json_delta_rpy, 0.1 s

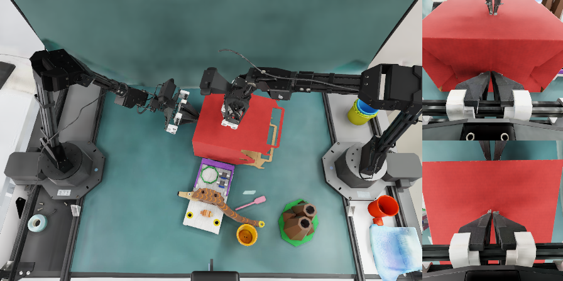R 143 -44 139, 7 28 -96, 97 -23 1, 0. L 168 49 62, -23 -93 -27, -97 24 1, 0. Camera -304 -1 906, 42 1 -91, 0 -100 -1

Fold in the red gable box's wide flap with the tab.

{"left": {"position": {"x": -0.7, "y": -3.2, "z": 0.1}}}
